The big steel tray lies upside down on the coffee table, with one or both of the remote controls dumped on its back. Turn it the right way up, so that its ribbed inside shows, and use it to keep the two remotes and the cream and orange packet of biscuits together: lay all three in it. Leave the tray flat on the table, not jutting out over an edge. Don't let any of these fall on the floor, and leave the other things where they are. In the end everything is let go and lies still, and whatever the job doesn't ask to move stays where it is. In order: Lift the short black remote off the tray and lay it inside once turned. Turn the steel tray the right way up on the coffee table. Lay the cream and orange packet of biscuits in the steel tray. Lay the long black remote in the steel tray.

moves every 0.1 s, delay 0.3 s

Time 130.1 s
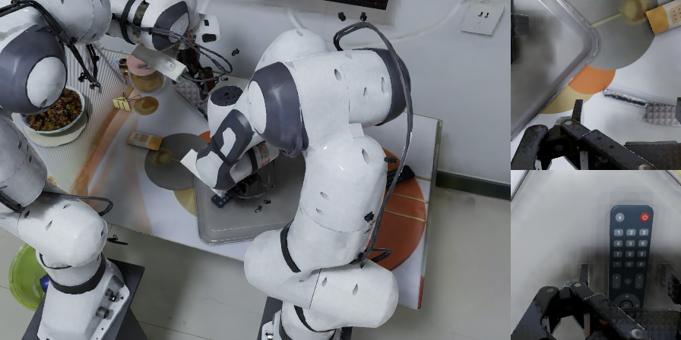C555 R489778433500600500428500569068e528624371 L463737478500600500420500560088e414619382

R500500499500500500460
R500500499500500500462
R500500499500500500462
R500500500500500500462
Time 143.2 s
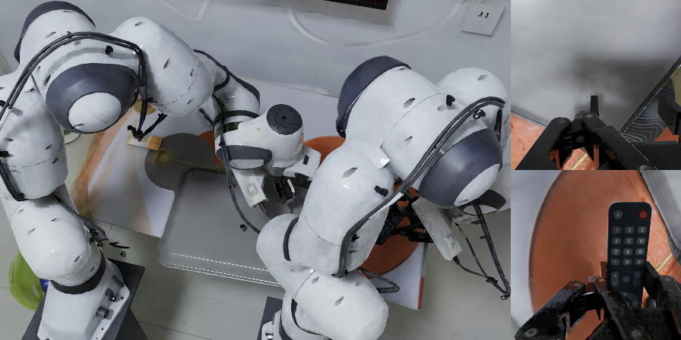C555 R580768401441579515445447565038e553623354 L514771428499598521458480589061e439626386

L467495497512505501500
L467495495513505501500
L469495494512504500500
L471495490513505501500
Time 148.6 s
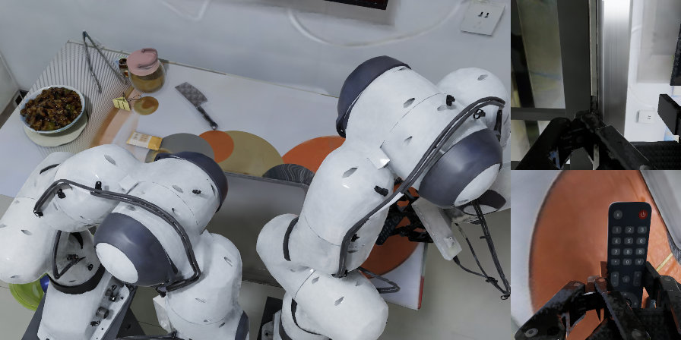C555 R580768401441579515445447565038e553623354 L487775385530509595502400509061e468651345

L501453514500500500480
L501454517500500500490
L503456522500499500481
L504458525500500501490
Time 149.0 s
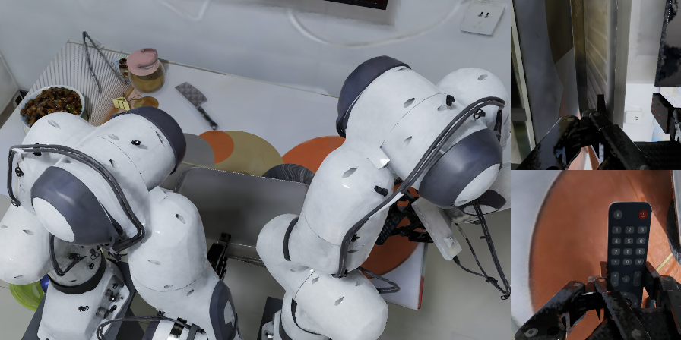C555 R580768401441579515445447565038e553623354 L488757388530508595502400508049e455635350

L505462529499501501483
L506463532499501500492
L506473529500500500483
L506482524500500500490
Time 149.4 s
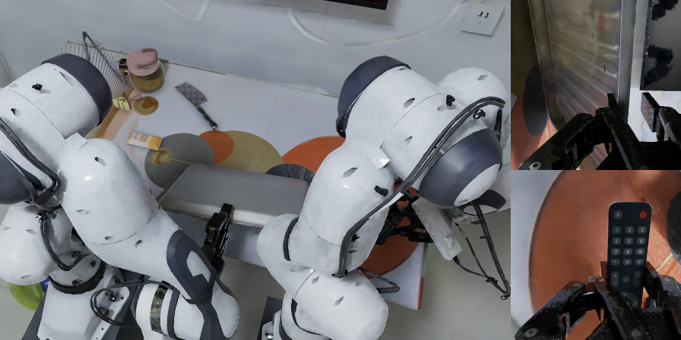C555 R580768401441579515445447565038e553623354 L489739398530508595502400508029e432622357

L504494512500500500480
L502498504500500500488
L501500498500501500488
L501499498500501500488
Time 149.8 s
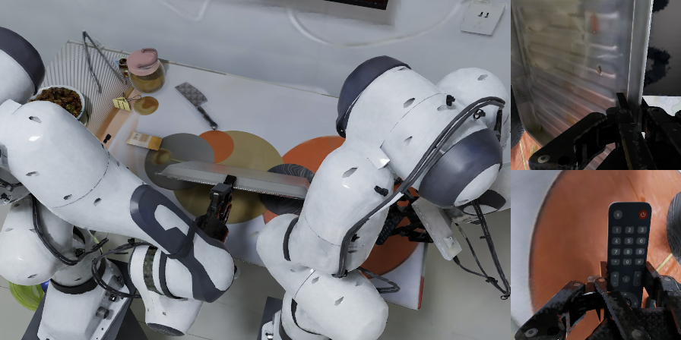C555 R580768401441579515445447565038e553623354 L491728409529509595502400509012e414618361

hold
hold
hold
hold
hold
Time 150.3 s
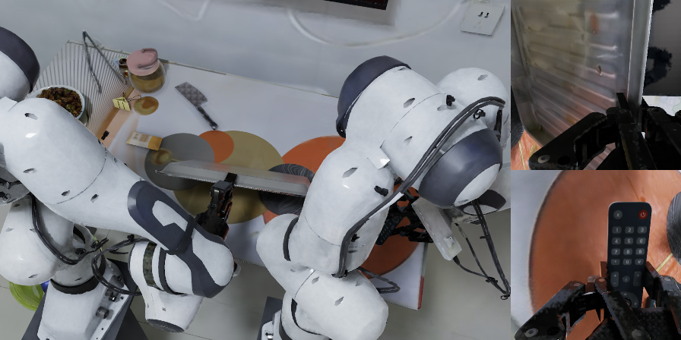C555 R580768401441579515445447565038e553623354 L491728409530509595502400509012e411618362

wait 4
L505484516493499502490
L510469532485498503490
L515463542480497503490
L517472537482496503490
L523488529484493503490
L527491525485491502490
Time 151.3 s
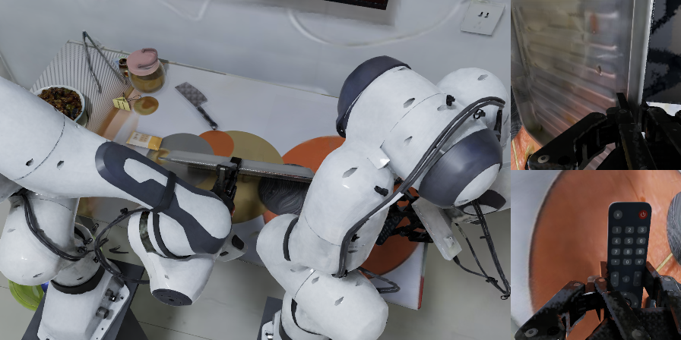C555 R580768401441579515445447565038e553623354 L494719417527523593503403523012e396619364

L519495515491494502490
L519497512491492501490
L523497512489488500490
L530494516488485500490
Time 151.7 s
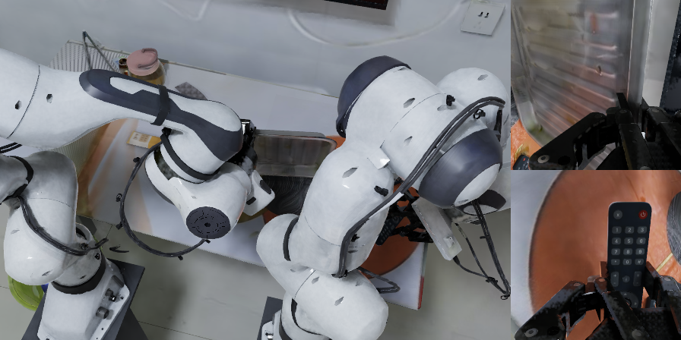C555 R580768401441579515445447565038e553623354 L503712430516545588503411545012e392619367

L529497515489485499490
L523500508490484499490
L522498507491483498490
L521499505492483498490
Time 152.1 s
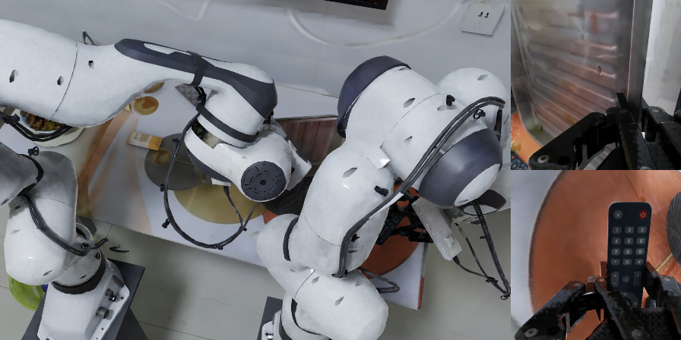C555 R580768401441579515445447565038e553623354 L511711434502557582493418557012e404618369

L520502503492483497490
L515502503492483497490
L514501502493483497490
L511502500493483496490
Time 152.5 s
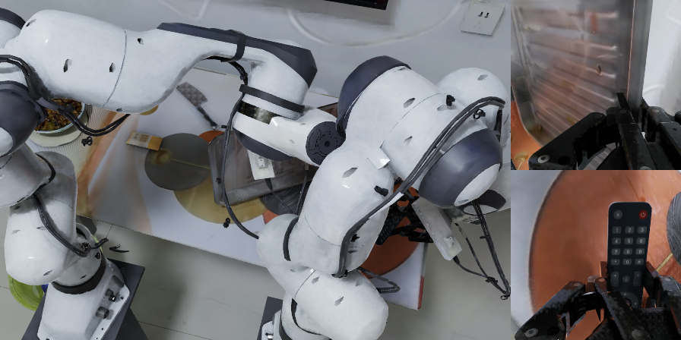C555 R580768401441579515445447565038e553623354 L519711436485568572475427564012e420619372

L510504499493483495490
L508504497493483494490
L507504495494483495490
L505505491495483494490
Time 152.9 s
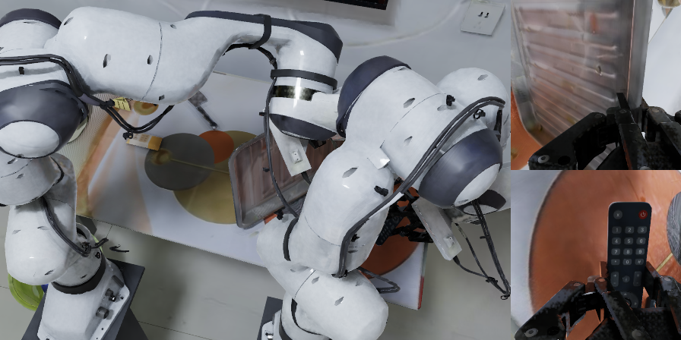C555 R580768401441579515445447565038e553623354 L524712435472576558456436563012e431621374

L505507490495482494490
L492513502494488493490
L480518513494493492490
L482514513497497494490
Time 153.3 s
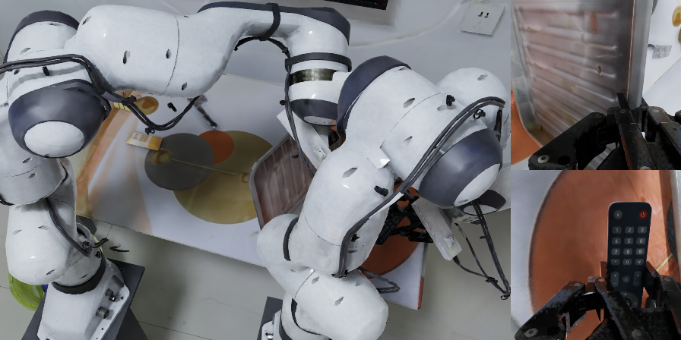C555 R580768401441579515445447565038e553623354 L526714431466584543435446554012e436623375

L483510512497499494490
L484511514497500493490
L474517522495500491490
L480511516496500494490
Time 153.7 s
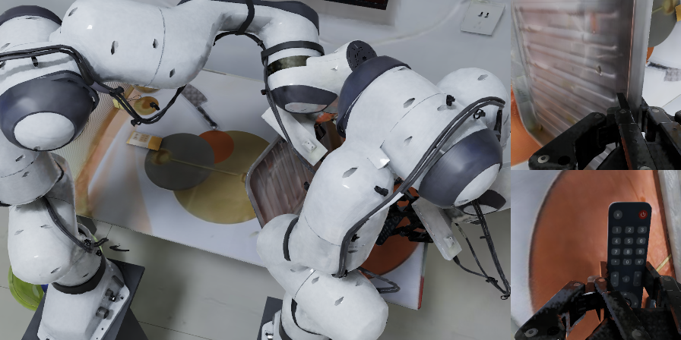C555 R580768401441579515445447565038e553623354 L519719434470589534426456551012e430621376

L484511511496499495490
L483515513496499493490
L473520520494500490490
L480515515496500493490
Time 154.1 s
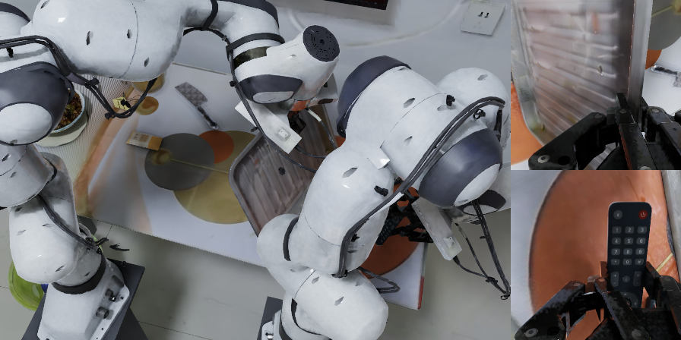C555 R580768401441579515445447565038e553623354 L511724440478593528423465553012e422619376

L485514512496500493490
L485518513495500491490
L478523517493499489490
L476523517493499488490
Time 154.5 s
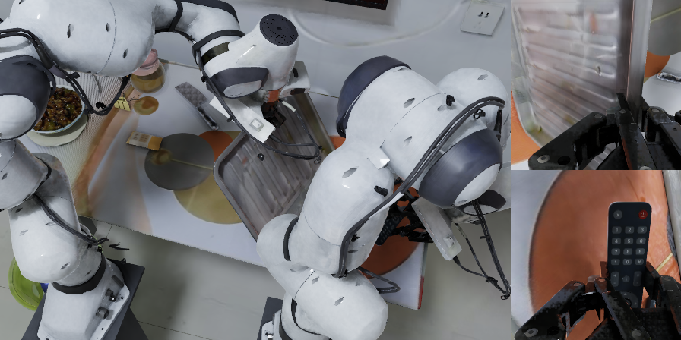C555 R580768401441579515445447565038e553623354 L502729446488597522420477555012e415618376

L481522515492500488490
L484520514493500489490
L485520514493499489490
L487523513493499488490
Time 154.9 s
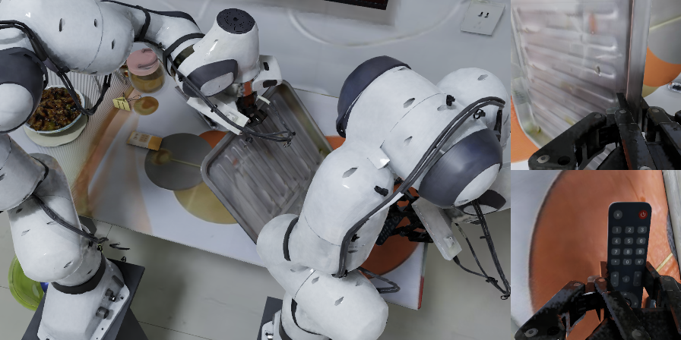C555 R580768401441579515445447565038e553623354 L493739452505599510418498557012e411618378

L487523514494500489490
L487525513494499489490
L489527512493499488490
L488526513494499489490
